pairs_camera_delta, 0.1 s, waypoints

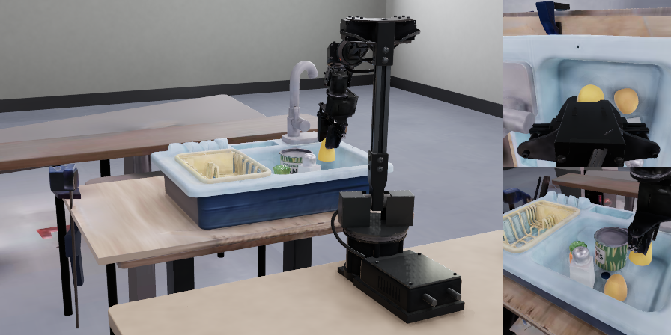R 147 -56 1404, -10 87 48, 39 48 -79, 23. Camera 450, 0 -96 -28

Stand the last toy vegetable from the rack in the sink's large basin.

position x=+0 y=+21 z=+6 rotation rx=-0.2 ry=-0.1 rz=-0.5 grip=-7
